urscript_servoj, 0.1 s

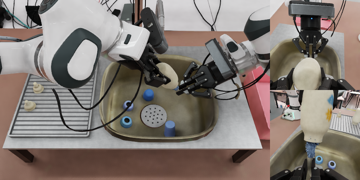R joints 36 1 -11 -132 72 118 -133, 408 -131 271, -19 83 -52, 95 30 12, 12. L joints -18 5 -38 -115 -28 153 45, 394 -66 376, 14 -64 -75, -98 -22 1, 55. Camera -1 7 873, 56 1 -83, 2 -100 0
servoj([0.6247, 0.0179, -0.2004, -2.3007, 1.2565, 2.0583, -2.3135]) # right
rq_move(219) # right
servoj([-0.3080, 0.0884, -0.6658, -2.0063, -0.4964, 2.6764, 0.7787]) # left
rq_move(98) # left

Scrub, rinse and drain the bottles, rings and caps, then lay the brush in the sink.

servoj([0.6382, -0.0268, -0.1773, -2.2946, 1.2102, 2.0902, -2.2310]) # right
rq_move(255) # right
rq_move(211) # left
